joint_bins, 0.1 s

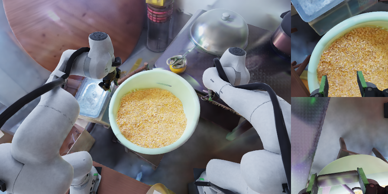R joints -11 -18 14 -136 5 118 95, 448 -356 696, 1 0 -100, -100 8 -1, 68. L joints 19 -24 -36 -123 -12 103 -66, 423 214 781, 1 3 -100, 83 -56 -1, 52. Camera -92 -3 1528, 52 3 -85, 4 -100 -1

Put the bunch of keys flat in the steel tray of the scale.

130 131 132 131 128 128 134 81 130 134 124 133 126 127 116 152
